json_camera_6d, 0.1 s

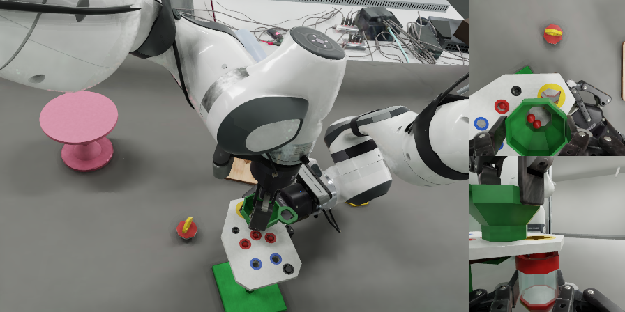R 10 139 777, -86 26 -43, -47 -72 51, 40. L 46 98 697, -14 65 75, 20 -72 67, 68. Camera 787, 14 -64 -75
{"right": {"position": [0.010, 0.139, 0.777], "rotation": [0.172, -0.647, -0.743, -0.473, -0.715, 0.514], "gripper": 0.040}, "left": {"position": [0.046, 0.098, 0.697], "rotation": [-0.969, -0.247, 0.027, 0.201, -0.718, 0.666], "gripper": 0.068}}

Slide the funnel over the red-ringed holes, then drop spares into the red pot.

{"right": {"position": [0.010, 0.139, 0.777], "rotation": [0.172, -0.646, -0.743, -0.474, -0.716, 0.513], "gripper": 0.001}, "left": {"position": [0.040, 0.099, 0.696], "rotation": [-0.968, -0.250, 0.024, 0.203, -0.724, 0.660], "gripper": 0.028}}
